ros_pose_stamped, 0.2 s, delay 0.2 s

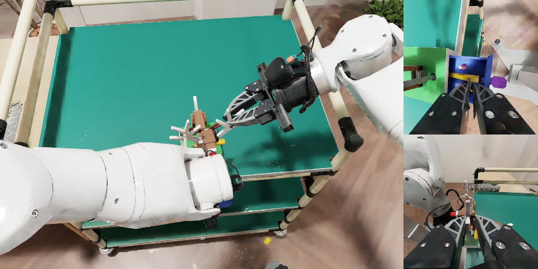R 511 -79 240, -12 86 -50, 99 13 -2, 19. L 436 -24 22, 24 -6 -97, -96 -18 -22, 6. Camera 179 6 746, 51 -5 -86, -9 -100 1
right_pose: {position: {x: 0.5113, y: -0.0786, z: 0.2399}, orientation: {x: -0.575, y: -0.646, z: -0.325, w: 0.382}}
right_gripper: {position: 0.0190}
left_pose: {position: {x: 0.4357, y: -0.0237, z: 0.0224}, orientation: {x: -0.759, y: 0.640, z: -0.113, w: 0.053}}
left_gripper: {position: 0.0060}

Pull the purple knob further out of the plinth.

right_pose: {position: {x: 0.5112, y: -0.0785, z: 0.2400}, orientation: {x: -0.576, y: -0.647, z: -0.324, w: 0.381}}
right_gripper: {position: 0.0184}
left_pose: {position: {x: 0.4384, y: -0.0228, z: 0.0205}, orientation: {x: -0.757, y: 0.644, z: -0.103, w: 0.044}}
